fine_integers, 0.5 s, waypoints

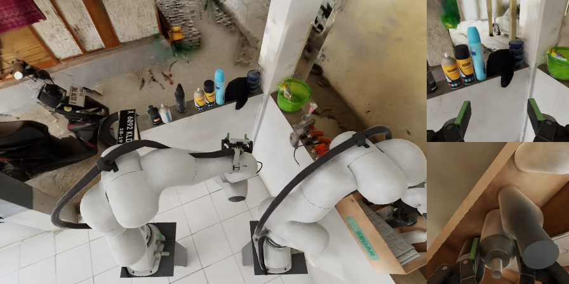R 87 -852 95, -1 0 -100, -88 48 1, 52. L 433 -145 236, 97 -8 -21, -8 -100 0, 80. Camera -138 -30 1186, 49 0 -87, -2 -100 -1
8683,-85229,9456,15953,-26930,-121,5162,43285,-14509,23619,24050,-1043,19415,8037

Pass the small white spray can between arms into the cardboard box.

8874,-84527,9123,15937,-27054,-13,1087,43304,-14451,23628,24113,-928,19461,7974
